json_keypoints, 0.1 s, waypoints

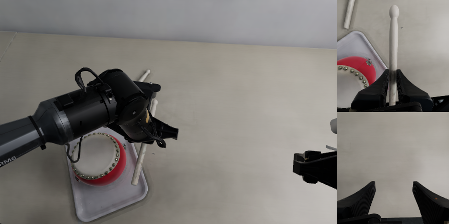R 216 -310 214, 48 0 -88, -1 -100 0, 68. L 265 50 146, 12 -4 -99, -11 -99 3, 13. Camera 82 -23 619, 47 4 -88, 9 -100 0
{"right": {"points": [158.3, -310.0, 319.4, 215.9, -265.8, 214.2, 215.4, -354.1, 213.9]}, "left": {"points": [250.6, 55.5, 265.0, 263.0, 33.8, 146.4, 266.7, 66.5, 145.4]}}

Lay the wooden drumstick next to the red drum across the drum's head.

{"right": {"points": [159.4, -309.7, 319.8, 216.3, -266.6, 213.9, 215.9, -354.2, 214.2]}, "left": {"points": [235.1, 112.6, 274.1, 247.8, 97.8, 155.3, 250.0, 117.7, 154.7]}}
